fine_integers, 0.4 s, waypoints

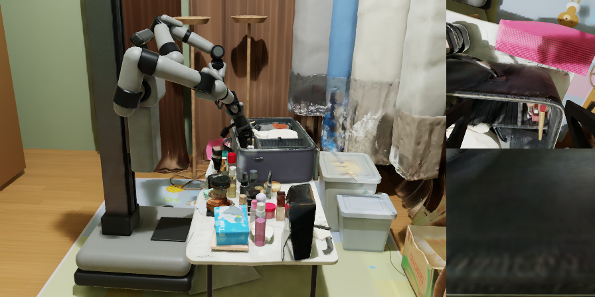R 402 266 127, 40 7 -91, -17 99 0, 35. L 240 409 263, 1 0 -100, -26 97 -1, 90. Camera 494 -1752 829, -10 93 -34, 99 11 0
40167,26643,12749,-2266,27169,472,3542,23998,40903,26259,-4141,31069,-89,8953

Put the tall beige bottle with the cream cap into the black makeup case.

40061,26712,15469,-2256,27177,481,4399,24023,40881,26256,-4114,31057,-95,8953
